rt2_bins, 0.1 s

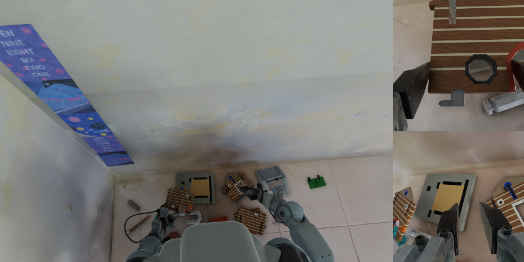R 324 -219 237, 54 53 -65, 25 -84 -48, 23. L 285 170 94, 70 -29 -65, -29 -95 11, 79. Camera 64 36 1572, 41 -3 -91, -8 -100 -1

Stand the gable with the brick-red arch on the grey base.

0 121 135 127 135 133 129 199 124 118 132 126 127 119 162
